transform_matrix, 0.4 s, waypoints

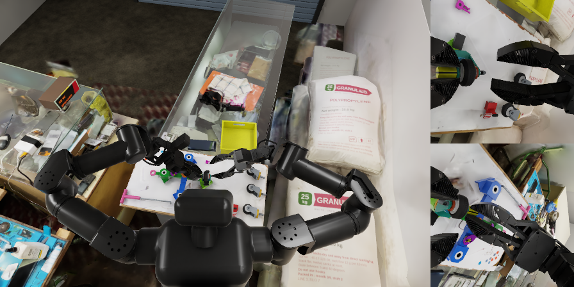R 340 -38 131, 0 83 -56, 92 21 32, 46. L 328 29 101, -14 -71 -69, -97 -4 23, 15. Camera -159 -7 1091, 55 -3 -84, -2 -100 3
right matrix: -0.386 0.923 0.003 0.340 0.520 0.214 0.827 -0.038 0.762 0.321 -0.563 0.131; gripper: 0.046
left matrix: 0.189 -0.973 -0.135 0.328 -0.707 -0.039 -0.706 0.029 0.682 0.229 -0.695 0.101; gripper: 0.015

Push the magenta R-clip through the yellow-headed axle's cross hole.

right matrix: -0.750 0.661 0.020 0.358 0.427 0.461 0.778 -0.035 0.506 0.592 -0.628 0.135; gripper: 0.038
left gripper: 0.000
